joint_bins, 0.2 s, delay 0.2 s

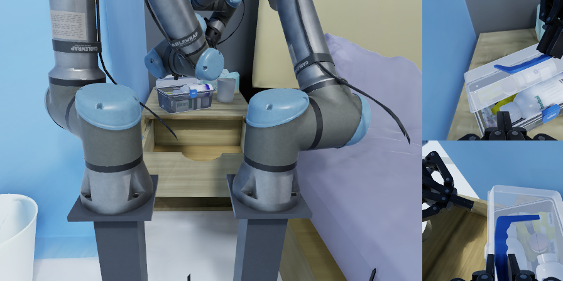R joints -77 -132 -57 -111 123 -108, 630 -8 169, -53 46 -71, 83 45 -33, 17. L joints 42 -86 143 -179 -46 -37, 526 55 152, 79 16 -59, 9 -98 -15, 0. Camera -564 15 376, 91 -8 -40, -7 -100 4

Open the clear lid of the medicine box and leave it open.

128 128 128 128 128 129 0 128 128 128 128 128 128 0
